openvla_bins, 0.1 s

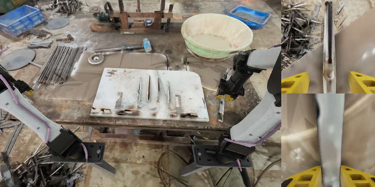R 412 19 695, 3 57 82, 92 30 -25, 22. L -612 18 734, -12 49 86, 54 -70 47, 47. Camera 607, -3 -57 -82

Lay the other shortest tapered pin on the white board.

128 128 128 128 128 128 0 128 128 128 128 128 128 127
